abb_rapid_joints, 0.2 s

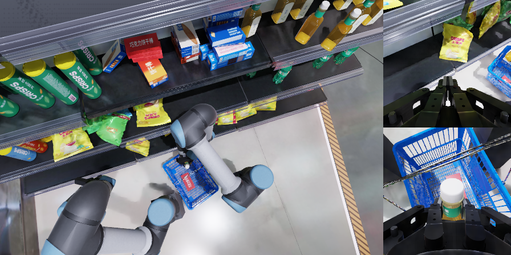R joints -156 -24 117 -157 -78 -151, 250 58 320, -47 2 -88, 13 99 -5, 25. L joints -129 -65 137 -169 -128 78, 284 569 629, 53 -31 -78, -50 -87 0, 1. Camera 0 104 1894, 31 -10 -95, -31 -95 0
T_ROB_R: MoveAbsJ [-156.5,-23.8,116.9,-157.4,-78.1,-151.4], vmax, fine, tool0;
T_ROB_R: g_MoveTo 24.7;
T_ROB_L: MoveAbsJ [-129.3,-64.7,136.6,-169.0,-127.6,78.2], vmax, fine, tool0;
T_ROB_L: g_MoveTo 1.1;

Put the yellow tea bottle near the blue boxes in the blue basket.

T_ROB_R: MoveAbsJ [-154.0,-16.6,108.9,-150.7,-80.1,-159.2], vmax, fine, tool0;
T_ROB_R: g_MoveTo 0.0;
T_ROB_L: g_MoveTo 0.3;
